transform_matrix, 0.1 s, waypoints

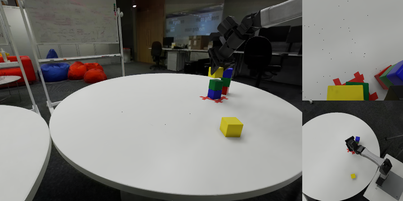R 484 -73 144, 62 -27 -74, -39 -92 1, 46. Camera 151 660 303, 69 -61 -39, -66 -75 -1
matrix: 0.679 -0.392 0.620 0.484 -0.283 -0.920 -0.271 -0.073 0.677 0.009 -0.736 0.144; gripper: 0.046

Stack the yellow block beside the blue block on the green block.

matrix: 0.671 -0.401 0.623 0.476 -0.286 -0.916 -0.282 -0.082 0.684 0.011 -0.729 0.149; gripper: 0.035
